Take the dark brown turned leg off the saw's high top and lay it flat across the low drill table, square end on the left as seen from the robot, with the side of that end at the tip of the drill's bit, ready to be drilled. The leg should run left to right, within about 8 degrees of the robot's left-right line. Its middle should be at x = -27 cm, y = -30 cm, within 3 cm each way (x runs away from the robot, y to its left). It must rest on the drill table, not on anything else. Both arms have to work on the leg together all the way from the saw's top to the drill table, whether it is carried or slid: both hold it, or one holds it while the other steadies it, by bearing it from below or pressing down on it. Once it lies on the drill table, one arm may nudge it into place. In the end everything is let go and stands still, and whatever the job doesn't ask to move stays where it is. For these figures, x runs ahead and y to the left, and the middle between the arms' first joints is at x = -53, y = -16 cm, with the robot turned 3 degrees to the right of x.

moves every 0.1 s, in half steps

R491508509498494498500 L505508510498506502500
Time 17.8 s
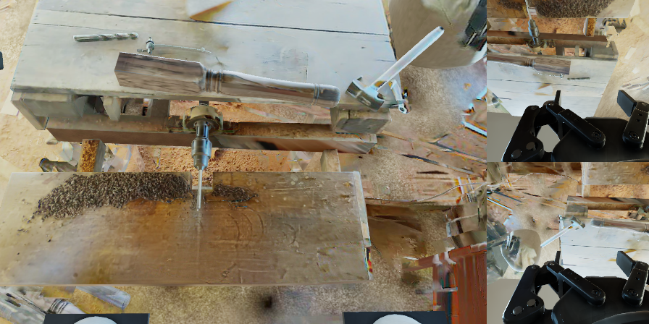C566 R589586324499588548400499499087e574542174 L416583322499587550400500498088e430543172

R483516517498490498500 L511516521498512504500
R465532536496480496500 L521530542493522508500
R450544553494470494500 L532542560491532509500
R452540551494472494500 L532538562493530508500
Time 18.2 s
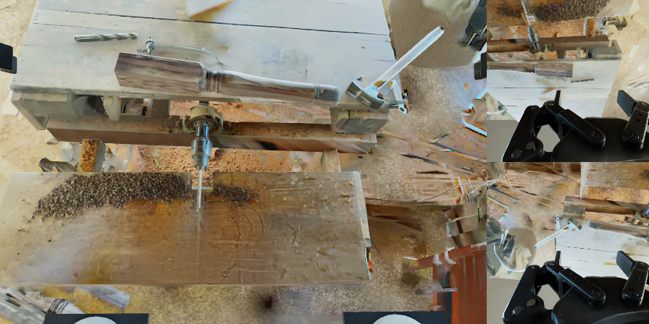C566 R585590327497589546400501491087e577538178 L418587325501588547400497508088e428540175

R450544557492468493500 L533542571491532507500
R449546561492466493500 L531540574491536509500
R454538559494468494500 L527534572493534510500
R451540563492466493500 L529538576491536509500
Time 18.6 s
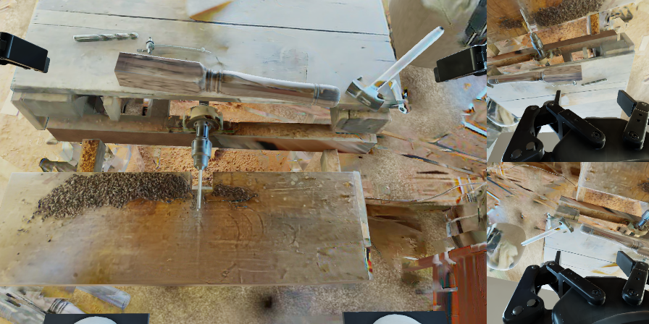C566 R577598334494591542403505477087e581531187 L423594333505590543403494524088e423531186

R451540567492464493500 L530542578491536511500
R455536563494468496500 L527538574491534511500
R453540567492466495500 L527542576491536511500
R449544568492466495500 L528544580491538511500
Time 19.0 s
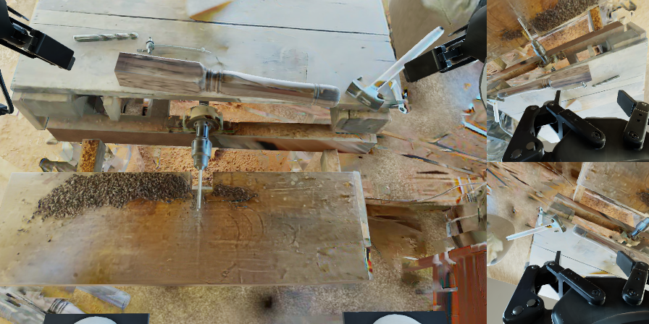C566 R571605340492592538408507462087e584524199 L427601342507593537409491541088e420524199

R453538565492468497500 L525540574493534512500
R451542569492468495500 L527544576493534512500
R449546570492466495500 L528546578493536512500
R453540567494468496500 L527542572493534510500
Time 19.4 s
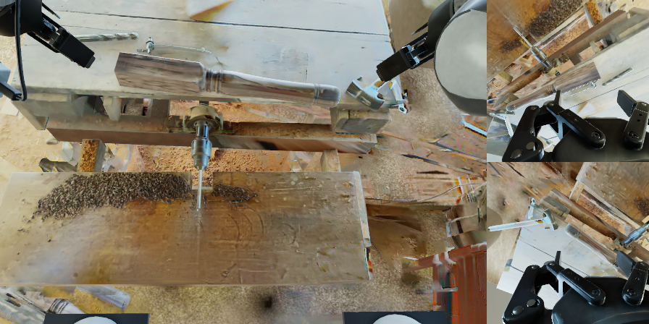C566 R563612348489594532415508448087e584519214 L431608350508595531418488556088e420519214

R451546569494466496500 L529546576493534510500
R451548571494466496500 L530548578491536509500
R455542565494468496500 L531544572493534508500
R455546569494468496500 L533548577493534510500
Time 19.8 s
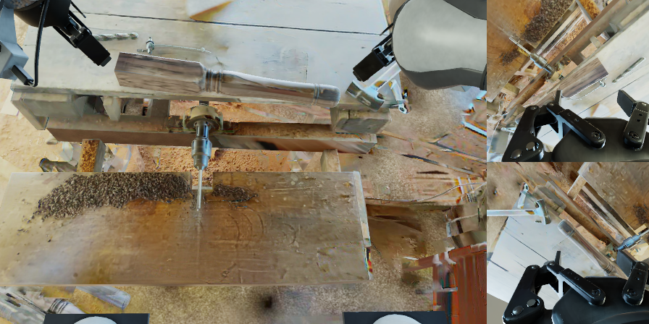C566 R556620354487596527424508435087e582516228 L435615358507597525430487570088e422516229

R453550571494466496500 L533552577493536510500
R455546567494468496500 L531546570493534508500
R455552569494468494500 L531550574491534507500
R453554571494466494500 L531554576491536509500
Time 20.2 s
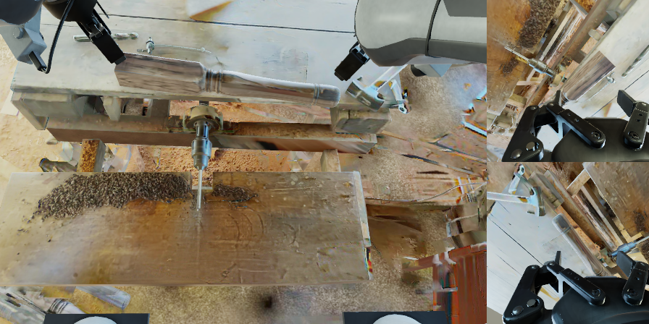C566 R550628361487597521436507424087e577516242 L439623366506598520443487581088e427516243

R457548567494470496500 L527550568491532509500
R455554569494468494500 L529554566491534509500
R455558569494466494500 L531558566489536509500
R459552563494468494500 L528552558489534509500
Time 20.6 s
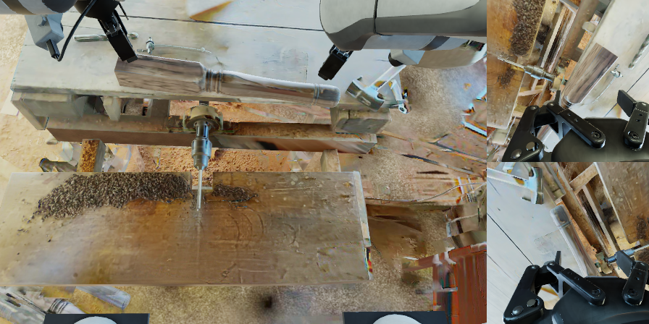C566 R544636368487598516448507415087e570519255 L442631375504599515459488590088e432519256

R457558561494468496500 L530556558489534509500
R453560561492466493500 L532560558487536509500
R456554555492468495500 L530554550487534509500
R454560553490468495500 L530560550487534509500
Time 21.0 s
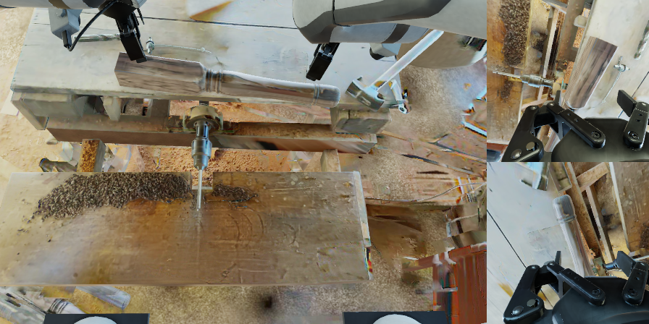C566 R538646375489599511462506408087e564523267 L446640382500599510475490596088e438524268

R454566553490466495500 L529564548487536509500
R458562547492468495500 L525560544487534507500
R465560544492472497500 L521558538487530507500
R473554536492476497500 L516552531489526507500
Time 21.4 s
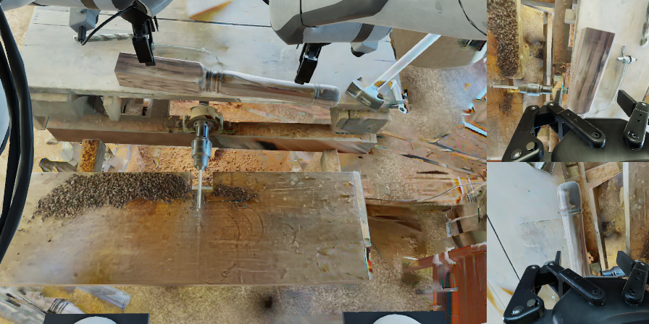C566 R533656380491599506476504403087e558529276 L449650387496600506491494599088e443530277

R480544531492478499500 L512544525490524505500
R484534527494480500500 L507534519492520505500
R486526523494484500500 L505526514492518503500
R489516519496488502500 L501516510494514504500
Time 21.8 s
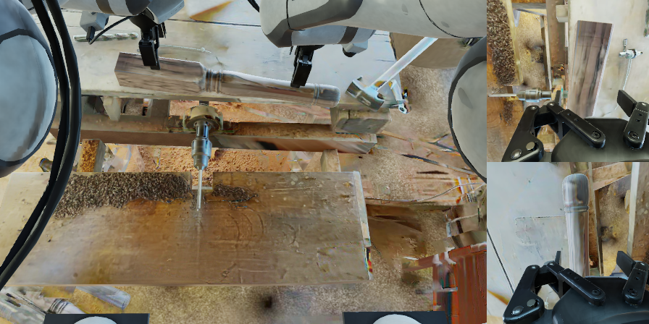C566 R531662382493600503484502401087e556534282 L450657390495600504500496600088e445534283

R491512515496490502500 L499512508494512504500
R493510512496490502500 L500510506494510504500
R495510510496490502500 L500510504494510504500
R495512510496490502500 L498512502494512504500
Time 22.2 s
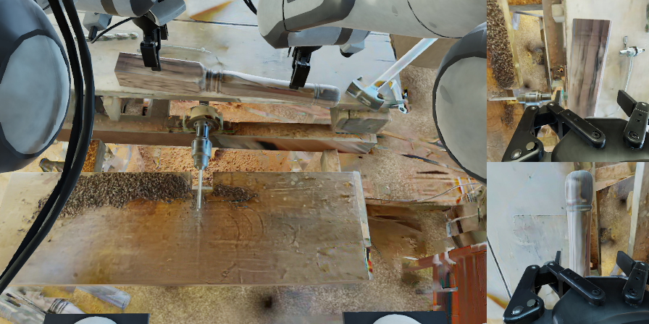C566 R531665383493600502487501401087e555536284 L451659391494600502504498600088e446536285

R495512508496490502500 L498512502494512504500
R495506508496492502500 L498506500496508504500
R495500508498494502500 L498502500496506502500
R495496508 L498496500
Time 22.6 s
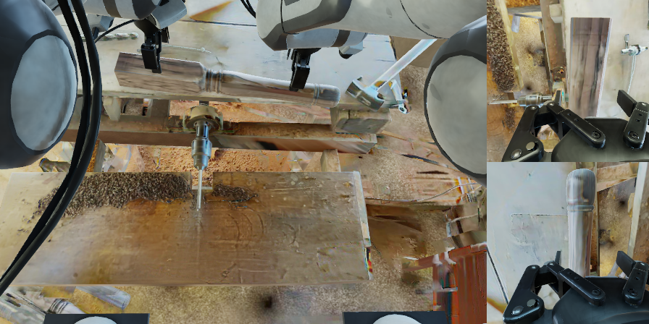C566 R531667383494600501489501401087e555537285 L451661391493600502507499600088e446537286

R495492508 L498494500
R495492508 L498494500
R496492506 L498494500
R498494506 L498494500
